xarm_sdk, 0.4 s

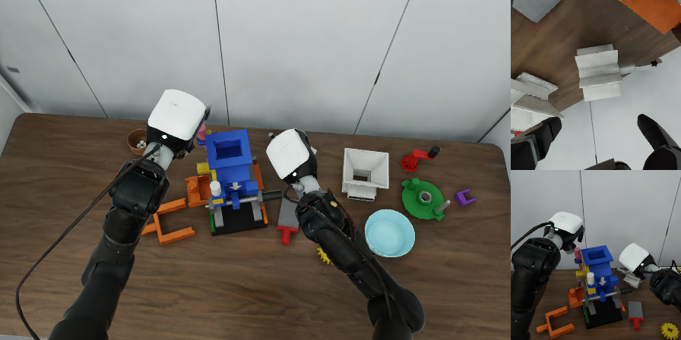R 569 -110 137, 55 -35 -76, 65 75 13, 76, tips -14 108 183, -9 205 177, -16 123 108, -30 128 112, -51 130 118. L 548 102 272, 31 -7 -95, 79 -53 29, 38, tips 48 133 169, 45 189 164, 39 129 100, 54 131 101, 76 130 103. Camera 102 -56 1005, 44 4 -90, 8 -100 0
right.set_servo_cartesian([569.4, -110.0, 136.6, 170.6, 39.6, 132.7])
right.set_gripper_position(669)
right.move_thumb(-14.4, 108.1, 183.0)
right.move_index(-9.3, 204.7, 177.3)
right.move_middle(-16.2, 122.8, 108.5)
right.move_ring(-29.8, 128.3, 112.1)
right.move_little(-51.0, 129.9, 118.1)
left.set_servo_cartesian([547.7, 101.9, 271.6, 162.7, -6.3, 58.2])
left.set_gripper_position(331)
left.move_thumb(48.2, 132.9, 168.7)
left.move_index(45.4, 189.3, 164.3)
left.move_middle(39.4, 128.6, 100.3)
left.move_ring(54.3, 130.8, 101.3)
left.move_little(76.0, 130.2, 103.0)

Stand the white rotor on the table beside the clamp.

right.set_servo_cartesian([576.4, -106.4, 105.9, 176.8, 43.0, 138.7])
right.set_gripper_position(734)
right.move_thumb(-14.2, 108.5, 183.0)
right.move_index(-9.2, 204.3, 177.4)
right.move_middle(-16.2, 122.9, 108.4)
left.set_servo_cartesian([547.8, 101.9, 271.5, 162.8, -6.4, 58.3])
left.set_gripper_position(390)
left.move_thumb(47.9, 133.7, 168.6)
